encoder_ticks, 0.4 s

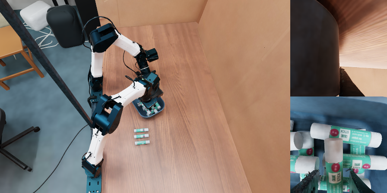R joints 49 124 99 -55 3 16, 308 88 61, 14 9 -99, 54 -84 0, 33. L joints 14 105 55 -31 49 -111, 342 208 58, 28 -70 -66, 87 47 -13, 4. Camera 242 -423 1034, 5 50 -87, 99 -10 -1
2603,3462,3169,1427,2079,2224,33,2207,3248,2670,1692,2600,787,4

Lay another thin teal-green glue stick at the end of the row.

2601,3461,3155,1449,2099,2213,27,2204,3253,2667,1694,2592,789,0
